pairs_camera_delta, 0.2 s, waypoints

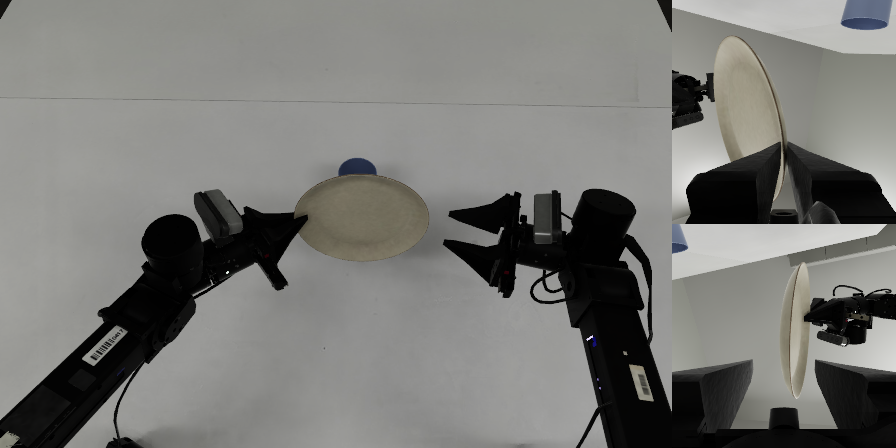R 166 9 695, -96 -21 18, -28 73 -63, 53. L -52 -6 705, 84 -42 35, -55 -64 54, 5. Camera 850, 0 -51 -86

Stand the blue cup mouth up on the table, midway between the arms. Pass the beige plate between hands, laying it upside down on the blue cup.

R: position x=-4 y=-1 z=+0 rotation rx=+0.2 ry=+0.0 rz=-0.1 grip=-1 | L: position x=+0 y=+1 z=+1 rotation rx=-0.5 ry=+0.0 rz=+0.0 grip=-5
